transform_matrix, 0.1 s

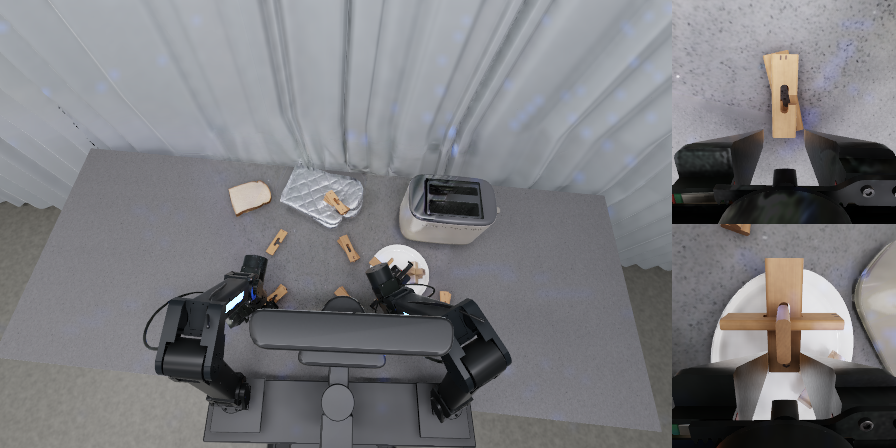R 325 -146 64, 52 -17 -84, 61 -61 51, 27. L 242 234 45, 0 0 -100, -74 -67 0, 41. Camera 73 25 1054, 39 0 -92, 3 -100 1
right matrix: 0.593 0.613 0.521 0.325 0.777 -0.606 -0.171 -0.146 0.211 0.506 -0.836 0.064; gripper: 0.027
left matrix: 0.670 -0.742 0.001 0.242 -0.742 -0.670 0.003 0.234 -0.002 -0.003 -1.000 0.045; gripper: 0.041

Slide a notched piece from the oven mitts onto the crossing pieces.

right matrix: 0.668 0.429 0.608 0.330 0.681 -0.682 -0.266 -0.158 0.301 0.592 -0.748 0.057; gripper: 0.015
left matrix: 0.670 -0.742 0.001 0.242 -0.742 -0.670 0.003 0.234 -0.001 -0.003 -1.000 0.045
